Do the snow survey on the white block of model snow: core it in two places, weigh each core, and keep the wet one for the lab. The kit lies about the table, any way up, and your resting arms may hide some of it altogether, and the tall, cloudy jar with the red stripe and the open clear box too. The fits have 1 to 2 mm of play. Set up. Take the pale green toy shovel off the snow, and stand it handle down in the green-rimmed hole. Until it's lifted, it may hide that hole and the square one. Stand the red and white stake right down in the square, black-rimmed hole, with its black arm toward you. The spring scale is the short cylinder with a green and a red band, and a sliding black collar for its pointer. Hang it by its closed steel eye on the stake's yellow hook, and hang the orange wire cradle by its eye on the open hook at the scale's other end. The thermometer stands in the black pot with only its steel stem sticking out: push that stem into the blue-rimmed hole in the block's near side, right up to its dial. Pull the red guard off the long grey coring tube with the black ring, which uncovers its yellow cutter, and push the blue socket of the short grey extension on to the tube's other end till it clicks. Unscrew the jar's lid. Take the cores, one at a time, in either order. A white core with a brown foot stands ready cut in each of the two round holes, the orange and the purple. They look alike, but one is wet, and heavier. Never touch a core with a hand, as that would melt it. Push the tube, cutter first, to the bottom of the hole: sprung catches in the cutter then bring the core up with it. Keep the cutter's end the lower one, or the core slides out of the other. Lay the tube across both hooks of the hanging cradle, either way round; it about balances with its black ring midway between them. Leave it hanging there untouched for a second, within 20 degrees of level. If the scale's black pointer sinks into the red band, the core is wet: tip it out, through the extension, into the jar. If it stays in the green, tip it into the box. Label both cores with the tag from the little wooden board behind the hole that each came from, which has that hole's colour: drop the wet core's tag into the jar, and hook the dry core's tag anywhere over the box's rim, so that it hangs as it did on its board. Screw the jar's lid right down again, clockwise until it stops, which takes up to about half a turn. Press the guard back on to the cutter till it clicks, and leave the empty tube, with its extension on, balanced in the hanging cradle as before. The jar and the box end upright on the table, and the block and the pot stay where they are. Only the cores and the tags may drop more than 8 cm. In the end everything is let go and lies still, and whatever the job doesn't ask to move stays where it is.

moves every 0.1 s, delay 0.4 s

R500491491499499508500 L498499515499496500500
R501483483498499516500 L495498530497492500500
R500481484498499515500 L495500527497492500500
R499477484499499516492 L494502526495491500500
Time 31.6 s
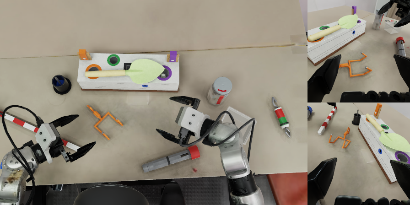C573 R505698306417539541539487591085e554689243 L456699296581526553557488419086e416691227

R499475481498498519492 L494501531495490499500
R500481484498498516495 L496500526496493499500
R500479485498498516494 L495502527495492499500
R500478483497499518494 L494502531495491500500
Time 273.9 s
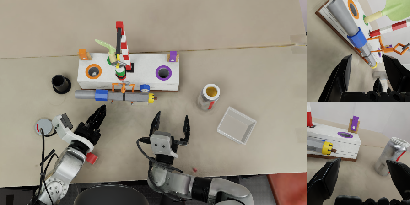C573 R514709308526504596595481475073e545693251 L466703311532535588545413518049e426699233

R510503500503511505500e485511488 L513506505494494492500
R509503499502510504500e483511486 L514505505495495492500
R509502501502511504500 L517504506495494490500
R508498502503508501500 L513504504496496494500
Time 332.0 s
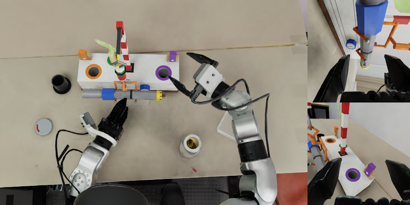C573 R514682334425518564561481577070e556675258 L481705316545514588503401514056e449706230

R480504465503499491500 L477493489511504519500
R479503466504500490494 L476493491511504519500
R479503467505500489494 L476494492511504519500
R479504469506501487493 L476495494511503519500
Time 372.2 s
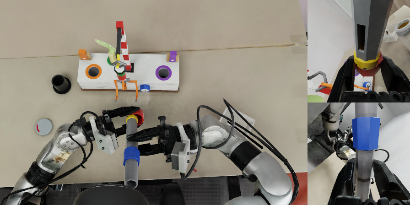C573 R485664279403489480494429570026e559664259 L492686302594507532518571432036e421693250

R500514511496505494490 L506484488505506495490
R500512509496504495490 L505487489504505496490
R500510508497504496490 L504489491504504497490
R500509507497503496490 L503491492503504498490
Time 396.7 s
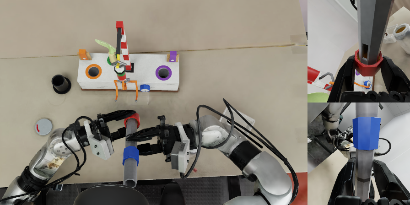C573 R485664279403489480494429570026e559664259 L489682299594508533518571432036e418691247

R500501501499500500490 L501497498501501500490
R501499500500500500490 L500499499501500500490
R501499500 L500499500
hold
hold
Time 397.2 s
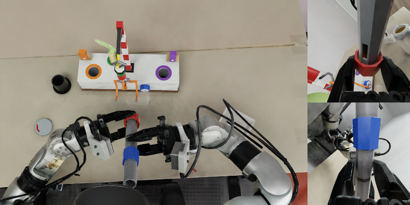C573 R485664279403488480494429570026e559664259 L489682298594508533518571432036e418691247

hold
hold
R500499501500500501490 L500500500500500500490
R500499500 L500501501499499501490
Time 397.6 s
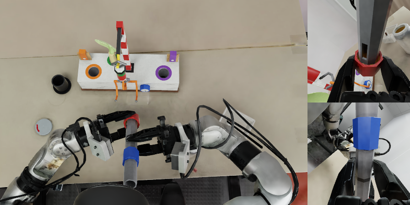C573 R485664279403488480494429570026e559664259 L489682298594508533518572432036e418690247

R500498499 L499502502
R500498498 L499503502
R500498498 L499502501
R500498498 L499503502
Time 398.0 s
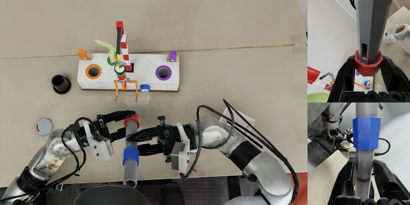C573 R485664279403488480494429570026e559663259 L489682298594508533518572432036e418690247

R500498499 L499502502
R500499499 L499502502
R500498499 L499502501
L499502501
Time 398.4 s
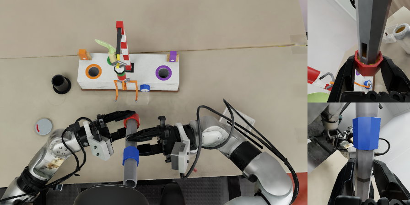C573 R485664279403488480495429570026e559663259 L489682298594508533518572432036e418690247

R500498499 L499502501
R500498499 L499502501
R500498499 L499502501
L499502501
L499502501
L499502501
L499502501
L499502501499499501518
L499501501499499501518
L499501501499500501516
R500502500 L501498498
R500502500 L501497498
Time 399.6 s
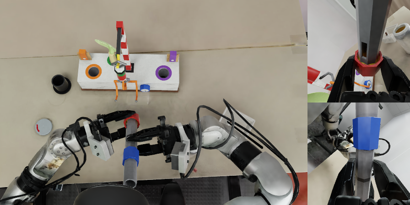C573 R485663279403488480494429570026e559663259 L489682298594509534518571432037e418690247

R500502500 L501497499
R500503500 L501497499
R500503500 L501497499
R500503500 L501497499
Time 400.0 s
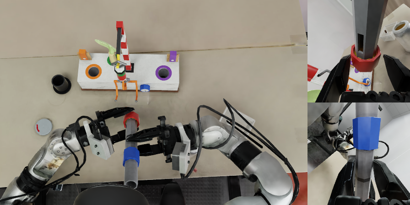C573 R485663279403487480495428569026e559663259 L489683299593511534517571431052e417690247

R500502500 L501497499
R500502500 L501497499
R500502500 L501497499
R500502500 L501497499
R500502500
R500502500
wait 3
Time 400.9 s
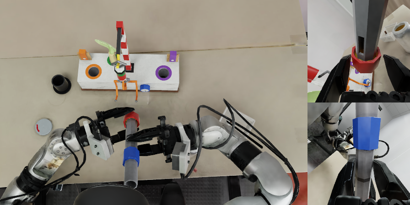C573 R485663279403487480495428570026e559663259 L489683299594510534517571432052e417690246

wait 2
L488499496
L475498491
L464495495501497500500
L461490501503495500500
L468489504503495500500
L468489510503493500500
L466489515503491500500
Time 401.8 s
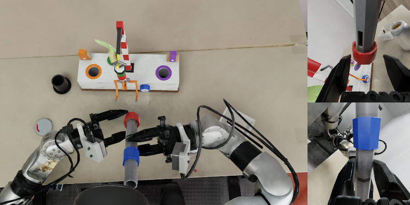C573 R485663279403487480495429570026e559663259 L484683297593511534517570431052e415688244

L463491519502490501500
R499505500499499495490 L462491519502490501500
R497510499497499489490 L461491520502489501500
R497511499496500486490 L462491519502489501500
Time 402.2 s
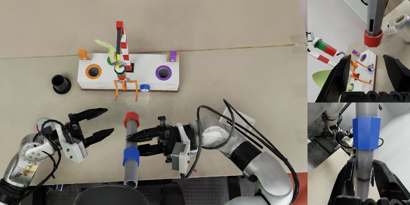C573 R485663279403488480495429570026e559663259 L472680299591510541521572434052e411685238

R497511499496500486490 L461491519503489502500
R496512499496500485490 L461491519503489502500
R496512500497500485490 L461490519502489501500
R496515501498502482490 L474493512501493501500
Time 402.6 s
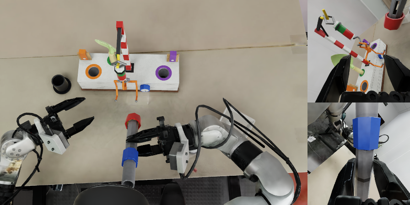C573 R485666279402496479488430570026e559662259 L460677305585510551528574439052e410682237

R495519502500503480490 L486497506500496500500
R495522503503504478490 L495499501
R495524504506504478490 L497499501
R496524507509507479490 L498499501
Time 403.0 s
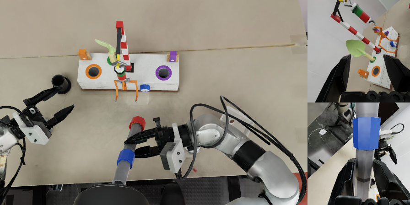C573 R483670278403514479475436572026e560657258 L448674311579509561534576445052e409681238

R496523509511508480490 L498499501
R497522511513510482490 L498499501
R496521513514511483490 L498499501
R496520514516512486490 L498499501
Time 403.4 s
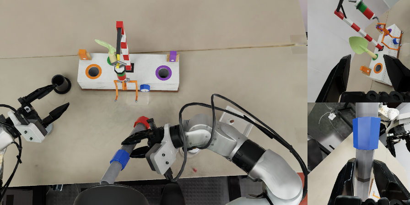C573 R481678280410541486462440570026e559652259 L446674312578509562535576446052e409681238

R497518516518513488490 L498499501
R498516517518514490490 L498499501
R498513519519515492490
R498511519519515494490
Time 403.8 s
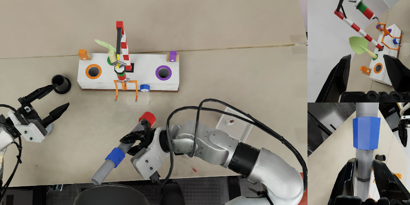C573 R480684283418557502458438566026e558650260 L446674312578509562535576446052e409681238

R499509520519515495490
R500507521518515497490
R501505522518515498490
R502503522518515499490
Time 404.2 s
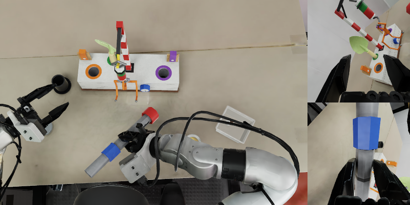C573 R478689287427563526460430560026e555650264 L445673312577509563535576446052e409680238

R505508519515515498490
R507512518512516499490e472525518
R504505521515516501490
R501496525518516503490
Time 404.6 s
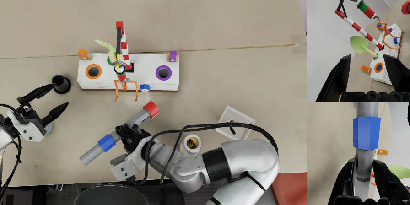C573 R476690294434555552468417547026e546652273 L445673312577509563535576446052e409680238

R501493527519516504490
R501491529520516505490e478522503
R501493529520517506490
R501496526517516506490
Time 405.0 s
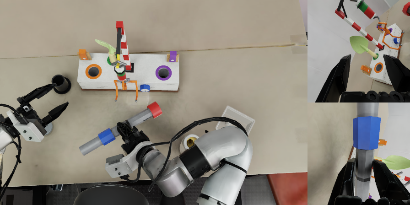C573 R477696297444549566475413543026e536657279 L445673312577509563535576446052e409680238

R502497523515515506490
R501494519513511505490
R498496514510507504490
R496496512508504503490
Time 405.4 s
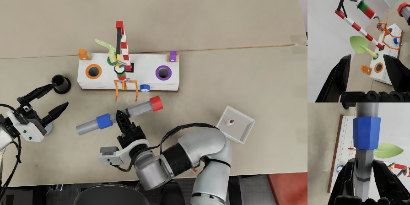C573 R476694306455530584488405528026e529667280 L445673312577509563535576446052e409680238

R494498510507503503490e492496502
R494499508506502503490e492495502
R494500507505502502490
R495501507504502502490
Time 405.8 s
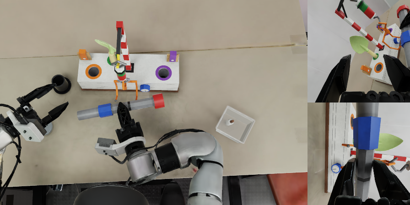C573 R477695312466518592495402518026e525672279 L445673312577509563535576446052e409680238

R495498506504501502490
R497495505504500501490
R497495502504499501490
R496494501503499501490
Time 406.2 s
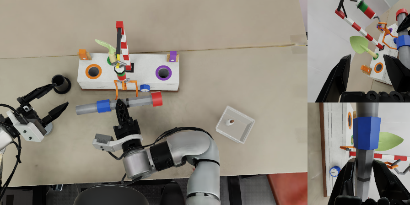C573 R475697314469515594498401515026e523672279 L445673312577509563535576446052e409680238

R496494501503499501490
R496494501503499501490
R497494501503499501490
R497494501503499501490
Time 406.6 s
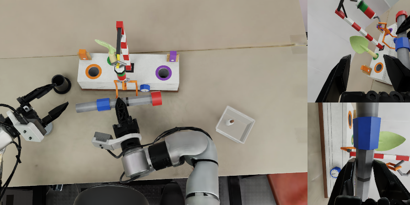C573 R475697315470513594499401514026e522672279 L445673312577509563535576446052e409680238

R497494501503499501490
R497494501503499501490
R497494501503499501490
R497495501
R498496500
R499497500
R499498500
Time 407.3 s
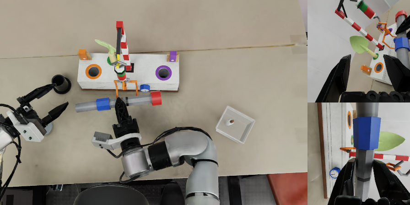C573 R475697315470513595499401513026e522672279 L445673312577509563535576446052e409680238

hold
hold
hold
hold
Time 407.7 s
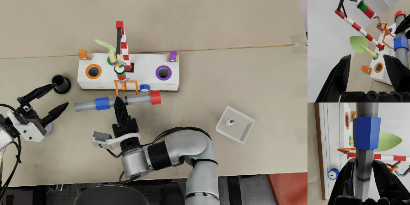C573 R475696315469511595499401511025e522671279 L445673312577509563535576446052e409680238

hold
R499502502499498500490
R499506504498497500490
R500508508498498500490
R501508510
R502506512
R502506512
R502506511
R502506511
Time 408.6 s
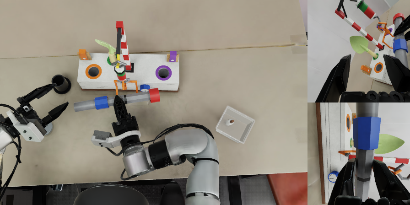C573 R474697317467512594499401513025e522670280 L445673312577509563535576446052e409680238

R502507511
R502507511
R501505508
R500502504
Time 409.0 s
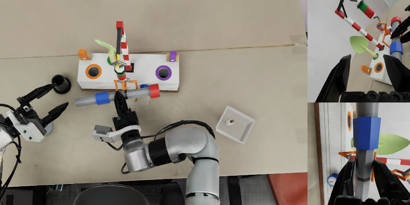C573 R474699320467512594500401513025e522668280 L445673312577509563535576446052e409680238

R500504502
R501508501
R501511501
R501512501
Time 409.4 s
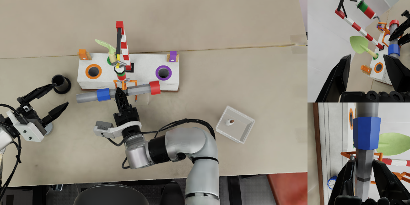C573 R474701323467512594500401513025e521668280 L445673312577509563535576446052e409680238

R501509501
R502509500
R502510500
R501511499
